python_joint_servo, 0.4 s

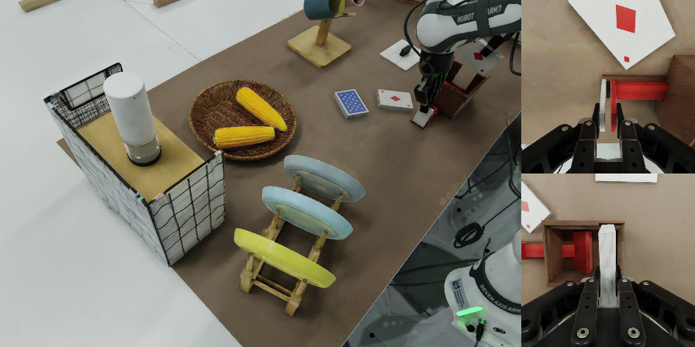R joints 14 -26 26 -146 6 130 38, 345 -98 166, 20 0 -98, -4 -100 0, 18. L joints -30 3 -4 -127 -11 115 -25, 374 102 66, -30 1 -95, -3 -100 0, 21. Camera 246 960 732, 35 -45 -82, -72 -69 7
right.servo_j([0.236, -0.458, 0.456, -2.545, 0.102, 2.275, 0.655])
right.gripper.move(0.018)
left.servo_j([-0.528, 0.053, -0.075, -2.219, -0.187, 2.014, -0.440])
left.gripper.move(0.021)

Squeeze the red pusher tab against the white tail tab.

right.servo_j([0.236, -0.466, 0.466, -2.570, 0.104, 2.316, 0.662])
right.gripper.move(0.000)
left.servo_j([-0.528, 0.055, -0.075, -2.225, -0.196, 2.006, -0.417])
left.gripper.move(0.000)
